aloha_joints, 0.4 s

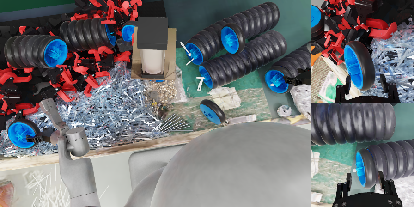R joints -27 40 38 -107 -3 50 56, 347 -510 183, 55 2 -84, 27 -95 15, 55. L joints 20 12 -7 -104 -9 53 46, 300 516 99, 31 80 -52, 43 -61 -67, 61. Camera 115 74 944, 26 -4 -96, -17 -99 0
[0.349, 0.211, -0.121, -1.821, -0.156, 0.925, 0.809, 0.86, -0.473, 0.705, 0.658, -1.861, -0.060, 0.880, 0.979, 0.78]

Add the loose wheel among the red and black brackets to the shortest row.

[0.329, 0.220, -0.130, -1.790, -0.161, 0.916, 0.802, 0.87, -0.473, 0.705, 0.658, -1.861, -0.060, 0.880, 0.979, 0.79]
